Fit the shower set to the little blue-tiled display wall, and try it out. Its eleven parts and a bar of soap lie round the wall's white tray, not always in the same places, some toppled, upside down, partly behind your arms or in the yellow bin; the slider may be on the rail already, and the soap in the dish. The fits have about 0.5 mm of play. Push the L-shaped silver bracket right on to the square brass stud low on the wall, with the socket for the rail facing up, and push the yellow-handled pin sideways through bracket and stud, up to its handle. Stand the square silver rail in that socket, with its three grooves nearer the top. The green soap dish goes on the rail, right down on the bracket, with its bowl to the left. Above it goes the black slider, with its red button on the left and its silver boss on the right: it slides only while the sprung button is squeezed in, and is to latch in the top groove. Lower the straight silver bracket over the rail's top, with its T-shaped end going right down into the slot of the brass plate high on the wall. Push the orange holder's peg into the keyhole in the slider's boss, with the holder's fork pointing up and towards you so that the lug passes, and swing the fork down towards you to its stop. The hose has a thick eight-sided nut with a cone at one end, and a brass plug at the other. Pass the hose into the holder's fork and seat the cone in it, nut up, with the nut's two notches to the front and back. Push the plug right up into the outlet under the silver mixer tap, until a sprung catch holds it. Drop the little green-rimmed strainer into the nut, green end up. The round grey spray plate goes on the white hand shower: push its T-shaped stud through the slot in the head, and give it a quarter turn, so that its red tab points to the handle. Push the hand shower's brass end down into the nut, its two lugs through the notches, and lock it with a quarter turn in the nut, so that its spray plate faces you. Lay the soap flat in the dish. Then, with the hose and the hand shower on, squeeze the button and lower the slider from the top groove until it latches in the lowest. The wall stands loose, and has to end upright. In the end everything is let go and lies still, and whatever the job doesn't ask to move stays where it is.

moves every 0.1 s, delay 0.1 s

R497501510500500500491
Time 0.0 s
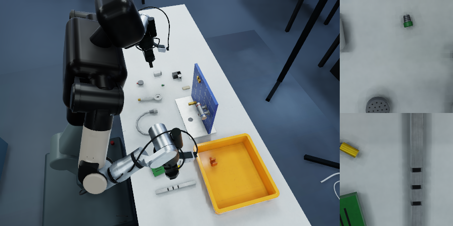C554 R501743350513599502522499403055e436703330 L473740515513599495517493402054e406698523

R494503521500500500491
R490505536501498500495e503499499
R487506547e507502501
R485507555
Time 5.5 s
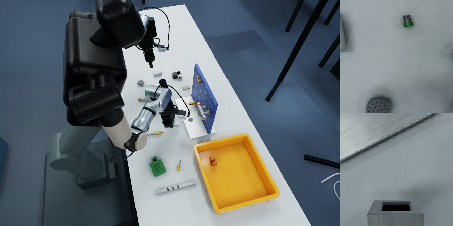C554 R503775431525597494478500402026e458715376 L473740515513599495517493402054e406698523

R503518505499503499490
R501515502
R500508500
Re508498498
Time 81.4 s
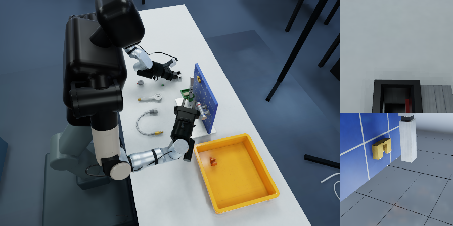C554 R523720428526486596403496526036e448712347 L512779530578557525530500405030e426691531

L501500499500500500473
L501500499500500500473
L501500499500500500473
hold
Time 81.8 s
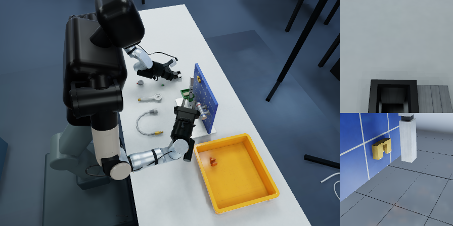C554 R523720428526486596403496526036e448712347 L512779530578557525530500405028e426690532

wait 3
L500490500
L500480500
L501464497
L502455492
L505447482
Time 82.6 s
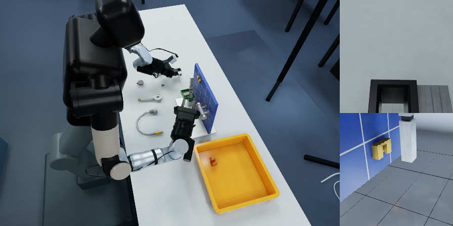C554 R523720428526486596403496526036e448712347 L512769528578557525530500405028e425684536

L507443474499501499490
L508441469
L509441471
L510442467499502499490
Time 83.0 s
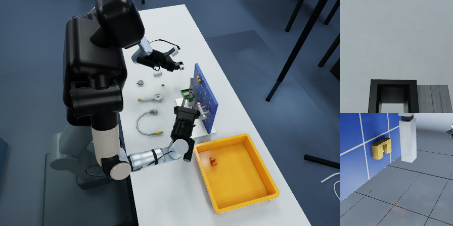C554 R523720428526486596403496526036e448712347 L514746517578558524529500404028e427673541

L510443465
L511446461499501498490e517501497
L512449457498501498490e524510491
L512455450497502498490
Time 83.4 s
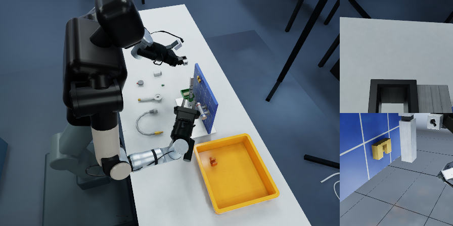C554 R523720428526486596403496526036e448712347 L517724502579558522528499404028e435670540

L514458447498502498490
L514472441498502498490
L515483438498503497490
L512498446498503499490
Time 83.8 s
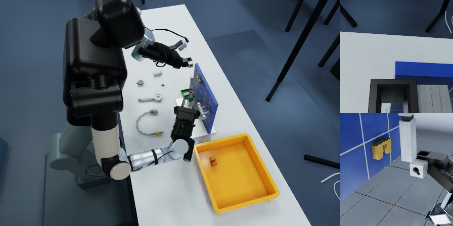C554 R523720428526486596403496526036e448712347 L522710480580557519526496404028e452679530

L510505457
L505513477
L502516491
L500511500
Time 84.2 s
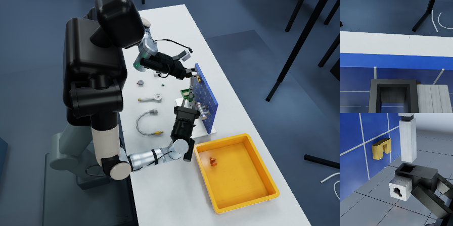C554 R523720428526486596403496526036e448712347 L525713465581556517524495403028e461686517

L499504499
hold
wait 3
L499501500
L498501500499500500490
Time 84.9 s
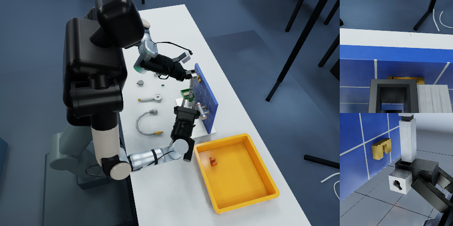C554 R523720428526486596403496526036e448712347 L525715465581556517524495403028e461686517

L498501500
L498501500499499500490
hold
L499501500
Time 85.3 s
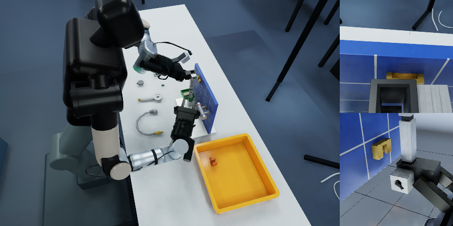C554 R523720428526486596403496526036e448712347 L524715465581557517525493403028e460687517

L500502501
L500503501
L500503500
L500502500
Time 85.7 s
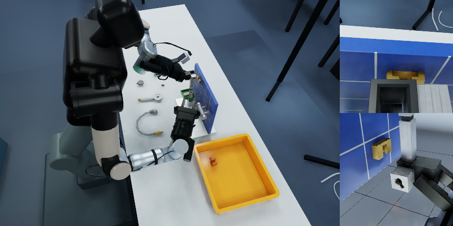C554 R523720428526486596403496526036e448712347 L524716465581557517525493403028e460687517

L500502500
L500502500
hold
hold
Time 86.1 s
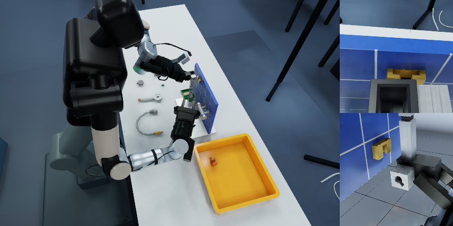C554 R523720428526486596403496526036e448712347 L524717465581557517525494403028e460687517

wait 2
L500504500500500501490
L500508500501500502490
L499510500
L499510499
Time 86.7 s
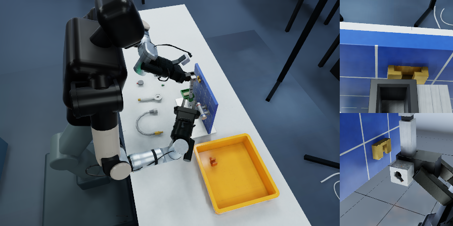C554 R523720428526486596403496526036e448712347 L524719465580558517525494403028e460688516

L500507500
L500507500
L500509500
L500508500
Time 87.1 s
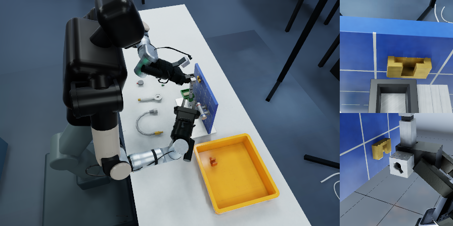C554 R523720428526486596403496526036e448712347 L524722465580558517525495403028e459689516

L500507500
L500508499
L499507499
L500508500
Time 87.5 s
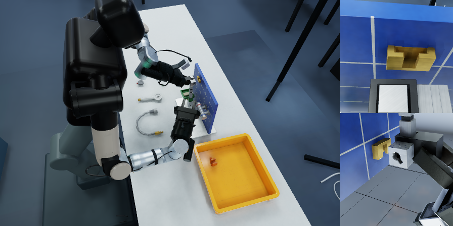C554 R523720428526486596403496526036e448712347 L524725464580558518525495403028e458690516

L500510500
L499507500e494507498
L500507500e493507498
L500509500
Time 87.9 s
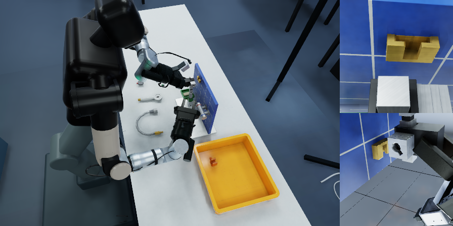C554 R523720428526486596403496526036e448712347 L524728464580558517525495403028e456692515

L500507500
L500507499
L500509499
L499508500
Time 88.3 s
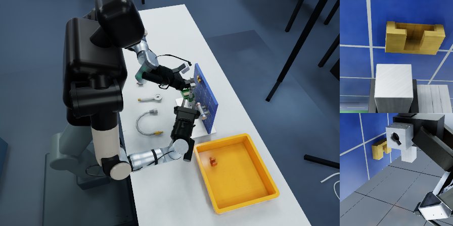C554 R523720428526486596403496526036e448712347 L525732464580558517525495403028e455693515

L500507500
L500508500
L500505500
hold
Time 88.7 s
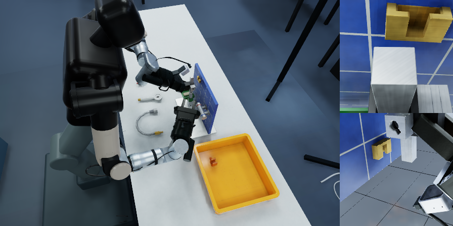C554 R523720428526486596403496526036e448712347 L525735464580558517525495403028e454694514

hold
hold
L500500500500500500517
L500500500500500500517
L500500500500500500514
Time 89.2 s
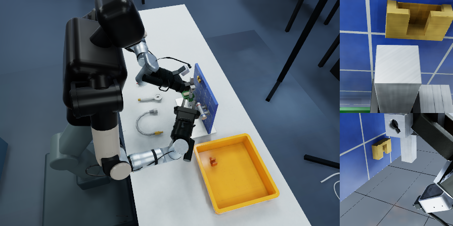C554 R523720428526486596403496526036e448712347 L525735464580558518525495403036e454694514

hold
hold
hold
hold
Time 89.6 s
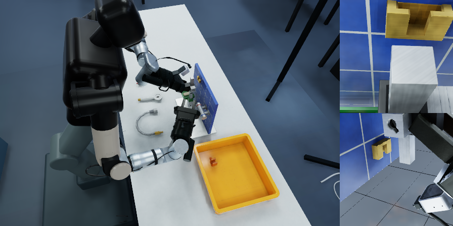C554 R523720428526486596403496526036e448712347 L525735464580558518525495403043e454694514

L493495499
L486490497
L480486496
L476484496
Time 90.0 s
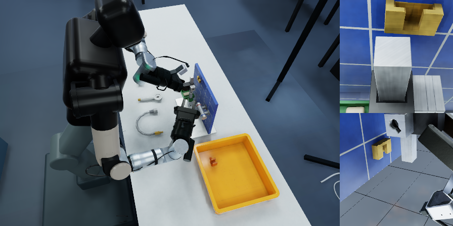C554 R523720428526486596403496526036e448712347 L521732463580558517525494403043e454695514

L481487496
L486491496e492509496
L493495498e492508497
L497500500
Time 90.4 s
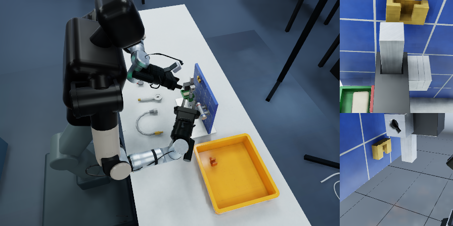C554 R523720428526486596403496526036e448712347 L514727461580558517525495403043e452697514

hold
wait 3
L495505509
L490510516
L482518526
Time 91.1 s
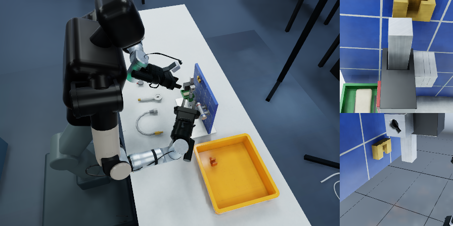C554 R523720428526486596403496526036e448712347 L512728463580558517525494403043e449697516

L477523533
L471530541502499501500e452490531
L467533546e448485530
L464535549
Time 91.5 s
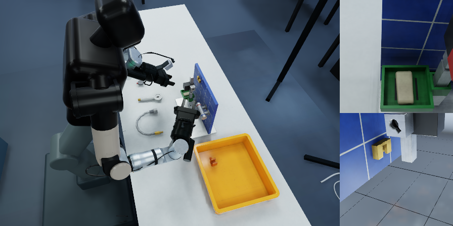C554 R523720428526486596403496526036e448712347 L503737478580557518525495403043e435692528

L465534549503499502500
L465535549503499502500
L465534548
L464534549503500501500
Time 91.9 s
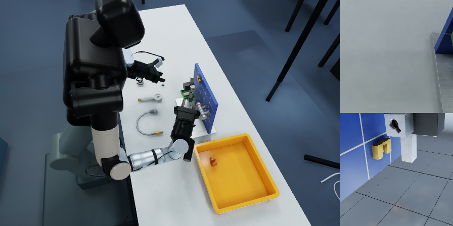C554 R523720428526486596403496526036e448712347 L490751498580557520527496404043e419682537

L465534548503500502500
L465534546
L466532547502500501500
L470528540e484500498
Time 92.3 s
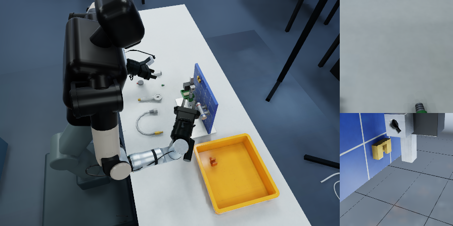C554 R523720428526486596403496526036e448712347 L477764518580556521527498404043e412676540

L475524534e487502497
L483516523501499501500
L489511515
L495506505
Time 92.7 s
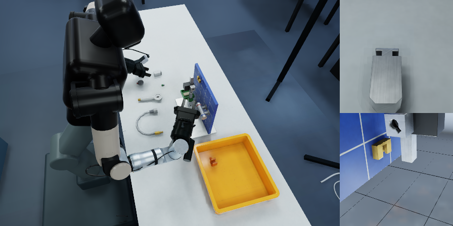C554 R523720428526486596403496526036e448712347 L468773531579557523528500404043e407676540

L497503501
L498501499
hold
hold
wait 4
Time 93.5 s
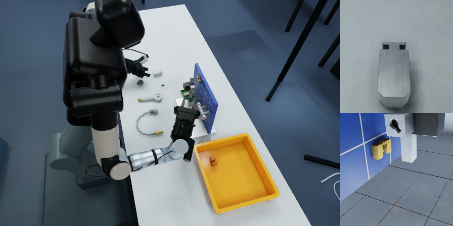C554 R523720428526486596403496526036e448712347 L467774532579557523528500404043e407676539

L509502502
L517504505
L527507507
L530511508
L525509506
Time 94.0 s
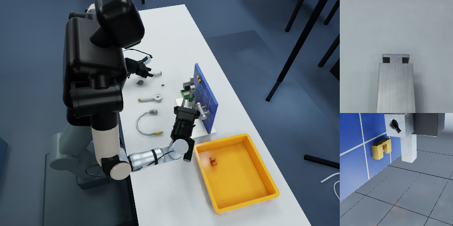C554 R523720428526486596403496526036e448712347 L474777534578558523528500404043e410678539

L518507504
L509504502500500499460
L505501501500500499460
L502500500500500499471
